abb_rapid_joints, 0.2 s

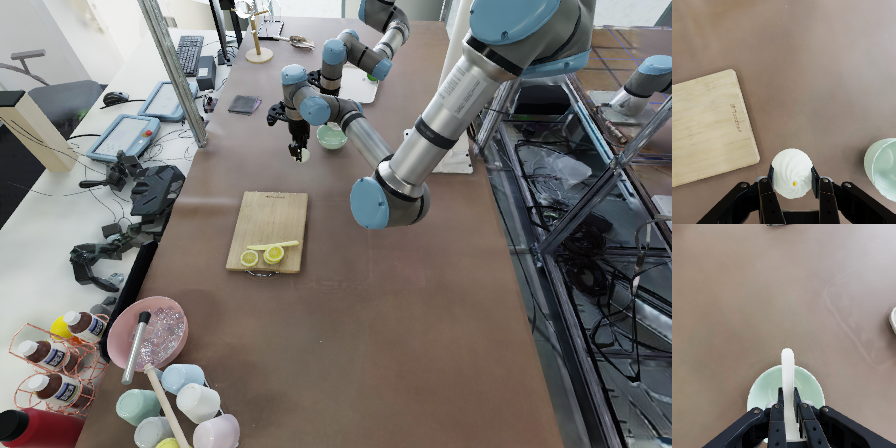R joints 29 -42 89 -98 102 97, 461 -48 110, 12 -7 -99, -49 -87 0, 15. L joints -43 -130 -91 -87 -119 -41, 536 184 139, 0 0 -100, -27 -96 0, 49. Camera 375 1112 1012, 2 -58 -81, -100 -4 1
T_ROB_R: MoveAbsJ [29.3,-42.2,89.4,-97.5,101.7,97.3], vmax, fine, tool0;
T_ROB_R: g_MoveTo 14.5;
T_ROB_L: MoveAbsJ [-43.4,-129.8,-91.0,-86.8,-118.7,-41.3], vmax, fine, tool0;
T_ROB_L: g_MoveTo 48.5;

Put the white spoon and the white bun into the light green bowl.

T_ROB_R: MoveAbsJ [22.4,-42.4,86.5,-97.2,82.2,102.7], vmax, fine, tool0;
T_ROB_R: g_MoveTo 0.2;
T_ROB_L: g_MoveTo 8.7;
